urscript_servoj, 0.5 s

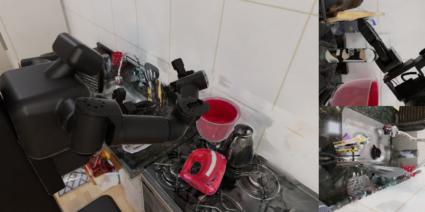R joints -73 -16 71 -65 -40 26 51, 559 133 200, 1 82 -57, 100 -2 -1, 2. L joints 2 40 -46 -135 28 15 50, 429 56 184, 97 -19 -16, -20 -98 0, 28. Camera -117 -669 890, 49 62 -61, 78 -63 -1
servoj([-1.2763, -0.2735, 1.2317, -1.1271, -0.6980, 0.4490, 0.8822]) # right
rq_move(250) # right
servoj([0.0289, 0.7043, -0.8079, -2.3580, 0.4921, 0.2634, 0.8652]) # left
rq_move(179) # left

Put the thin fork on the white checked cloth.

servoj([-1.3649, -0.3043, 1.1914, -1.2255, -0.7530, 0.5867, 0.8881]) # right
rq_move(255) # right
rq_move(176) # left
